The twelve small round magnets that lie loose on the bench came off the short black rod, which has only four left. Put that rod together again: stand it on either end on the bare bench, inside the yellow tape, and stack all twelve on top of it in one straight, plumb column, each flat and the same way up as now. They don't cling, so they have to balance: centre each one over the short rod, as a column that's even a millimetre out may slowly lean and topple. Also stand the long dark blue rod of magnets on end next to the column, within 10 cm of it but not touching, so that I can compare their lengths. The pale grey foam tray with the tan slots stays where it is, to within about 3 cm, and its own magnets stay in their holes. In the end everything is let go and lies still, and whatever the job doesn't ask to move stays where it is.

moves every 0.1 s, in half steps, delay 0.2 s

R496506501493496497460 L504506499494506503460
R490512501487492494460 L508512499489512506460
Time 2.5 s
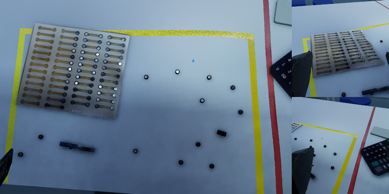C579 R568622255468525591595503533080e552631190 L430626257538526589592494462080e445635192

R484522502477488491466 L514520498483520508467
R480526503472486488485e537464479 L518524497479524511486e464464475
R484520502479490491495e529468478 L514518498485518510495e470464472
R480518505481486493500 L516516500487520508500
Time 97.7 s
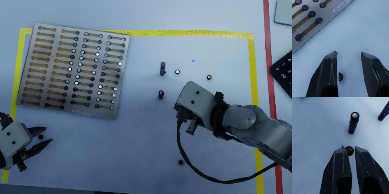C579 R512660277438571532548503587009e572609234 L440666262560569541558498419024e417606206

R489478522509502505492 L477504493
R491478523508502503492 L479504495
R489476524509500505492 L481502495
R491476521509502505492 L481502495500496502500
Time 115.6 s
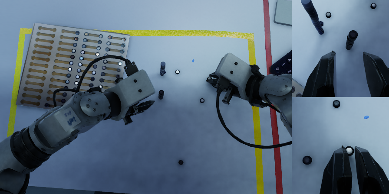C579 R531668294437570534548500588009e567613238 L497657283562572530544499410029e436623242

R479476491 L473506494493504511500
R476476489 L473506496494504513500
R476476487 L469506496494504515500
R474476486 L465508499492504515500
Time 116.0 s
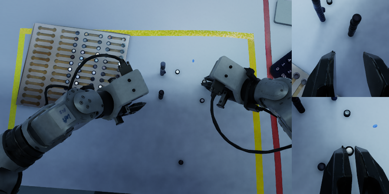C579 R528665291437570534548500588009e570610236 L493658282558577526542499409029e434620243

R472478486 L464508499492504515500
R479480491 L472508500494502513500
R479480491 L472508500496500513500
R478480489 L468506501496502515500
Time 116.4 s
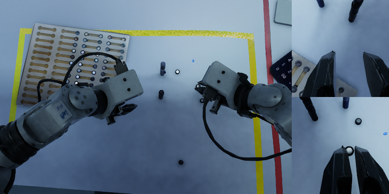C579 R524662288437570534548500588009e571609235 L488659281553583520539498408029e432617244

R476478485 L462506501494502517500
R474478486 L462508501494502517500
R474478486 L462508499494502515500
R480482491 L470506502496500513500
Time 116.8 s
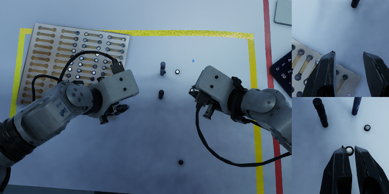C579 R520660285437569534548500588009e572608234 L484660280547587516536498407029e431614245

R483484492 L470504502496500513500
R483484494 L468506503496502515500
R483484494 L466506501496502515500
R485484496 L466506503496500515500
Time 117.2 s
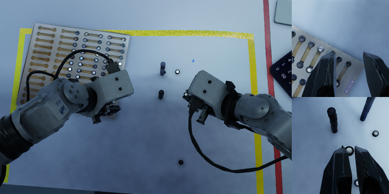C579 R516658282437569534548500588009e572607234 L479661280540591512535497406029e431612245

R486482498 L468504503498500512500
R486482500 L470504504498500512500
R488484502e498506498 L474502504499500510500
R490486503e498508498 L479500505499500508500
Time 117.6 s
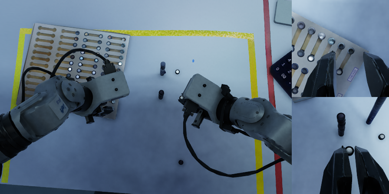C579 R514657280437570534548501588009e572607234 L475662279534594509533497406029e430610246

R491488505 L477500505499500508500
R491490505 L479500507499500508500
R491492505 L479500507499498508500
R491490505 L481500507499498508500
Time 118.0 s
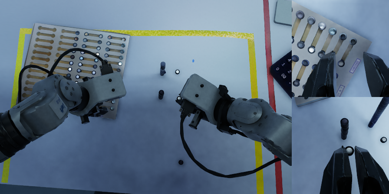C579 R513656280437570534548502587009e572608234 L472663279530595507531497405029e430609246

R491488507 L480500505501498508500
R489488508 L479500505501498508500
R489488506 L479500505499498508500
R489488506 L480498505499500508500
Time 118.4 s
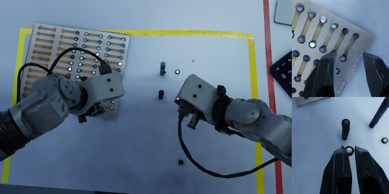C579 R512656280437570534548501587009e572608235 L470664279526596506531498405029e430608247

R489488506 L481500507499498508500
R489488506 L480500505501498506500
R489488506 L481500507501498506500
R489488506 L481498507501500506500
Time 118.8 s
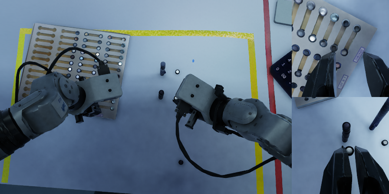C579 R511656280437570534548500588009e571609235 L468664279523597504530497405029e430607247

R489488506 L485498506499500506500
R490490503 L487496508
R492490503 L491496507
R493490505 L493498505
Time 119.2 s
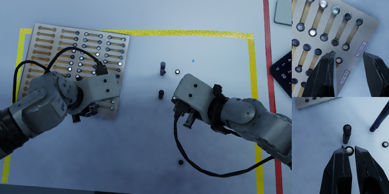C579 R510656280437570534548500588009e571609236 L466664279520598503529497404029e430606247

R495490505 L493496507
R495490505 L495496507
R495492505 L495496507
R496494503 L497498505
R498496502 L496498503
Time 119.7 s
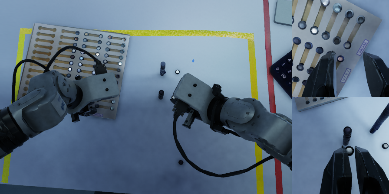C579 R510655281437569535548500587009e571609236 L466664279520598503529497404029e430606247

R498496500
hold
hold
hold
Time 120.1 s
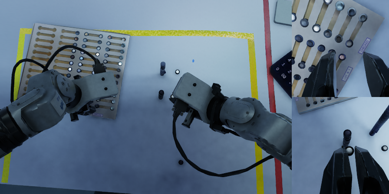C579 R509654281436569535548500588009e571609236 L465664279519598504530498405029e430606247

hold
R491502507
R483504510
R480506513
R485510508
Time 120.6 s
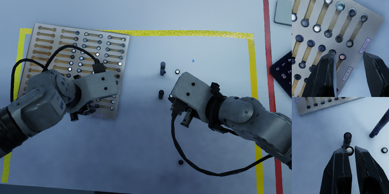C579 R508654281436568535548500588009e570609236 L465664280519598504530498405029e430606247

R489510508
R491508505
R491508505
R491506505
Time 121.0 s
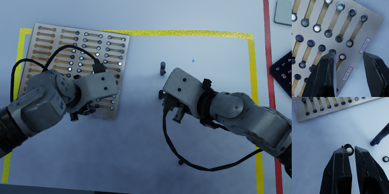C579 R505654283436568535548500588009e568611239 L465664280519598504530498405029e430606247

R494506503
R500510502
R500512500
R500510500
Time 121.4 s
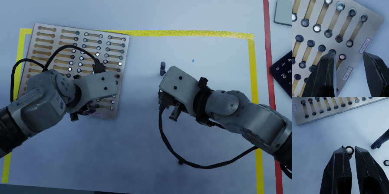C579 R503655284436568535548500588009e567612240 L465664280519598504530498405029e430606247

R500508500
R502506500
R502506498
R500506498
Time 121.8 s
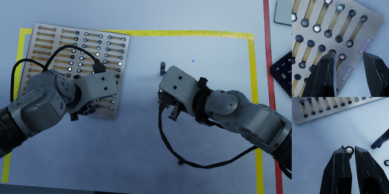C579 R503655284436568535549500587009e566612240 L465664280519598504530498405029e430606247

R500506498
hold
hold
hold
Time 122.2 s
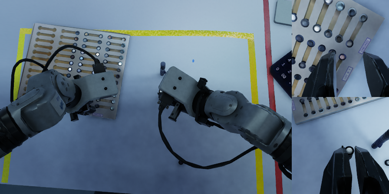C579 R503656284436569535549500587009e566612240 L465664280519598504530498405029e430606247

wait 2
R500500500500500500517
R500500500500500500517
R500500500500500500512
hold
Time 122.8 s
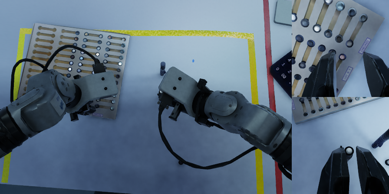C579 R503656284436569535549500587017e566612240 L465664280519598504530498405029e430606247

hold
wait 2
R511498494 L508502501
R521496489 L514502502500500502500
R526492484 L518502501501498504500
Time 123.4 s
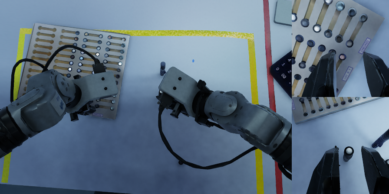C579 R504656284436569535549500587024e567612240 L465664279519598504530498405029e430606247

R516490488 L514500502
R509494480 L516500502499498504500
R507500475 L523500503
R510502470 L525502503499500504500
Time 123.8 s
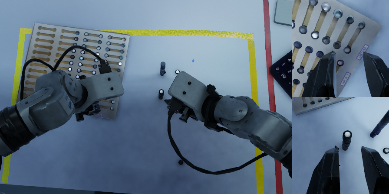C579 R508656281437569535549500587024e570611237 L468664280517598504530498405029e432607249

R508502473 L520504499497498507500
R508502473 L520504501499500506500
R507502475 L516504500499500506500
R507504475 L516504500499498506500
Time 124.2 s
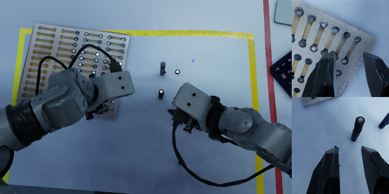C579 R510658276436569535549501587024e572610233 L473664280516599503530498404029e436608252

R506504471 L518502501499498506500
R506508469 L521502503499498506500
R505508467 L519502503499500506500
R505508467 L518504501499500506500
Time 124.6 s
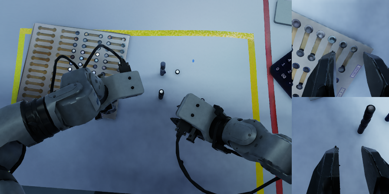C579 R511659272436569535549501587024e574610229 L476665280513599503530499405029e440609254

R507508467 L519504503499498506500
R505508465 L519502503499498506500e527490516
R503506475 L511500505e518486514
R502506473 L514504496
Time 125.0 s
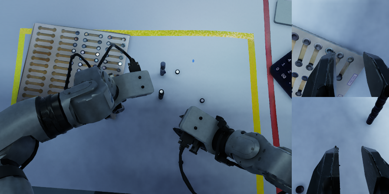C579 R513660266437569536549500587024e575609226 L480665281510599503530499405029e445610257

R506508469 L521506495497502505500
R507510463e506502471 L524504499
R505510465e506502471 L518502501499500506500
R504508469 L518502501499500506500
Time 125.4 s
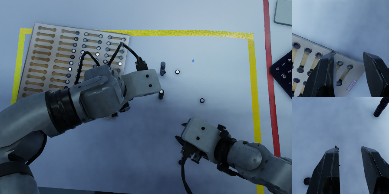C579 R514662262437569536549500587024e577608222 L484665281509600502529499404029e449609259

R502506469 L519502503499500506500
R505508467 L517502504499498508500
R504508469 L511502505499498506500e523484509
R502506471 L510500503e521482509
